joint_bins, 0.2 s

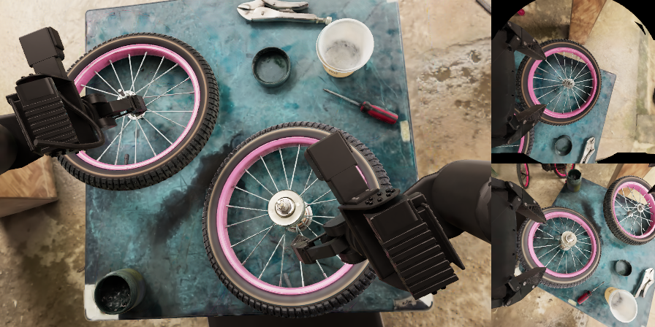R joints -66 -64 75 -135 -153 38 -74, 282 -123 232, 9 19 -98, 34 -93 -15, 108. L joints -86 47 -94 -88 147 34 68, 539 233 206, 28 9 -96, 18 -98 -4, 108. Camera 294 -57 854, 17 9 -98, -17 -98 -12

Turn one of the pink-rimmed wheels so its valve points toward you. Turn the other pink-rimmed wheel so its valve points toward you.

128 128 128 128 128 128 128 254 128 128 128 129 127 129 127 255
